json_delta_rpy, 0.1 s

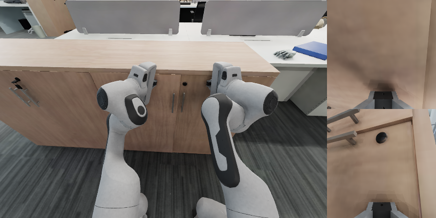R 459 -156 828, 87 35 -36, 35 8 93, 0. L 454 109 827, 82 -48 -32, 23 -23 95, 0. Camera -59 38 1168, 70 4 -71, 5 -100 0

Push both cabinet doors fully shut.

{"left": {"position": {"x": -1.2, "y": -0.7, "z": -0.4}, "rotation": {"roll": 0.2, "pitch": -0.1, "yaw": -0.1}}}
